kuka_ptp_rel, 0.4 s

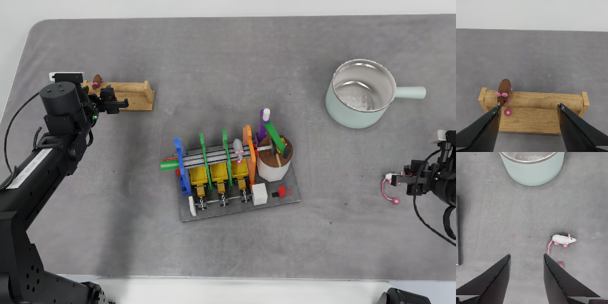R joints -16 55 60 -57 -18 -9, 259 -326 215, 59 11 -80, 2 -99 -12, 27. L joints 4 91 54 10 3 0, 474 334 163, 87 4 -49, 5 -100 1, 46. Camera -1 2 866, 41 4 -91, 2 -100 -3

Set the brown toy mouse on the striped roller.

R: GRIP(27.1)
L: PTP_REL {A1 5.12, A2 7.23, A3 2.17, A4 4.95, A5 5.68, A6 2.66}
L: GRIP(47.2)
